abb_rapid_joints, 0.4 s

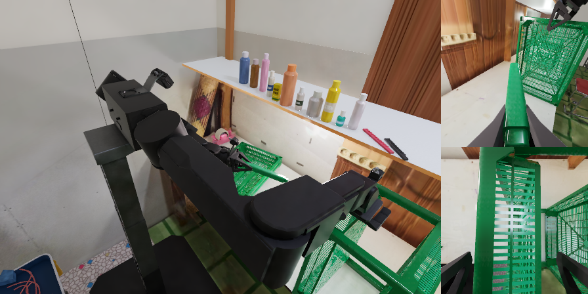R joints 73 91 -61 -89 -90 1 48, 397 -562 371, 50 1 -87, 1 -100 0, 99. L joints 42 -14 -88 102 48 26 -4, 353 -173 300, 47 -88 -11, -88 -47 8, 20. Camera -181 -690 900, 49 66 -56, 80 -59 0
T_ROB_R: MoveAbsJ [72.9,90.9,-61.1,-89.1,-90.2,1.1,48.2], vmax, fine, tool0;
T_ROB_R: g_MoveTo 98.9;
T_ROB_L: MoveAbsJ [42.1,-13.9,-88.1,102.1,47.8,26.0,-3.8], vmax, fine, tool0;
T_ROB_L: g_MoveTo 20.3;

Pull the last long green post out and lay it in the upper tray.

T_ROB_R: MoveAbsJ [70.5,88.1,-63.4,-91.2,-89.1,1.4,52.3], vmax, fine, tool0;
T_ROB_R: g_MoveTo 99.8;
T_ROB_L: MoveAbsJ [37.5,-18.3,-86.3,105.9,45.8,36.9,-5.5], vmax, fine, tool0;
T_ROB_L: g_MoveTo 0.0;
